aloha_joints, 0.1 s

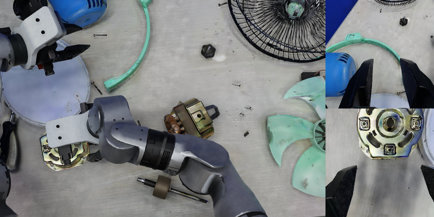R joints -69 6 52 20 -15 64 68, 236 119 55, -7 39 -92, 99 14 -2, 72. L joints -70 47 -29 33 -21 25 -72, 395 98 184, 31 -76 -57, -94 -34 -7, 30. Camera 134 -21 848, 19 -2 -98, -9 -100 0
[-1.215, 0.826, -0.506, 0.583, -0.364, 0.445, -1.252, 0.36, -1.201, 0.097, 0.913, 0.353, -0.259, 1.109, 1.191, 0.88]

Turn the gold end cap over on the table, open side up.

[-1.215, 0.826, -0.506, 0.583, -0.364, 0.445, -1.252, 0.36, -1.197, 0.182, 0.890, 0.577, -0.242, 0.925, 1.110, 0.87]
